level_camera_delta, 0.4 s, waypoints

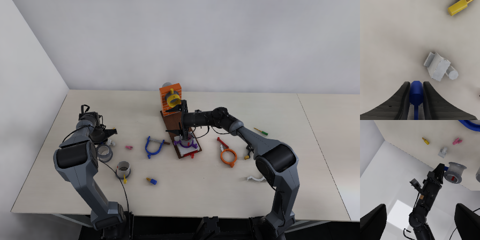R -47 706 483, -90 40 20, 2 49 -87, 75. L -378 861 463, -12 99 6, 92 9 39, 13. Camera 929, 0 82 57, 100 0 0

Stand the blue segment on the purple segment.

R500500500500500500501 L624441549528470460487
